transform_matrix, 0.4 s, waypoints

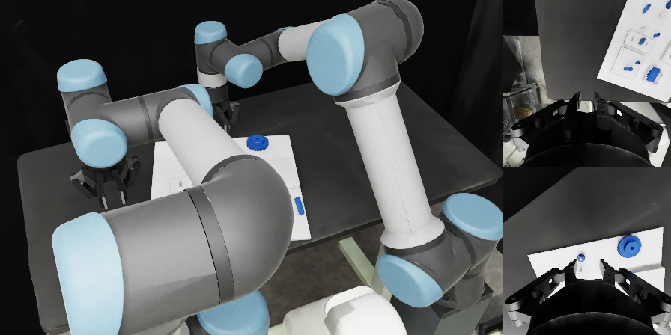R 624 46 76, 0 0 -100, -52 -85 0, 46. L 342 371 209, -1 0 -100, 0 -100 0, 27. Camera -441 413 974, 67 -30 -68, -41 -91 0
right matrix: 0.855 -0.519 -0.004 0.624 -0.519 -0.855 0.004 0.046 -0.005 -0.001 -1.000 0.076; gripper: 0.046
left matrix: 1.000 0.000 -0.006 0.342 0.000 -1.000 0.000 0.371 -0.006 0.000 -1.000 0.209; gripper: 0.027

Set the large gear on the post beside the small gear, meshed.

right matrix: 0.855 -0.519 0.000 0.587 -0.519 -0.855 0.006 -0.067 -0.003 -0.005 -1.000 0.056
